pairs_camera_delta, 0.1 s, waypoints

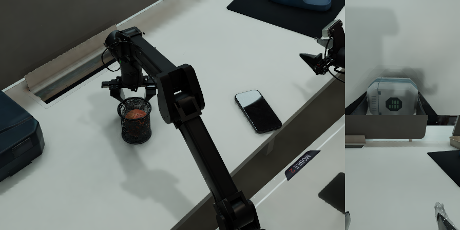R 408 -198 1464, -71 -33 62, 69 -52 51, 88. L -109 -40 1432, 1 60 80, 100 -3 1, 55. Camera 1008, -1 -71 -70

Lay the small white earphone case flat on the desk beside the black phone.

L: position x=+61 y=-33 z=-20 rotation rx=+0.5 ry=-0.2 rz=-0.8 grip=-40
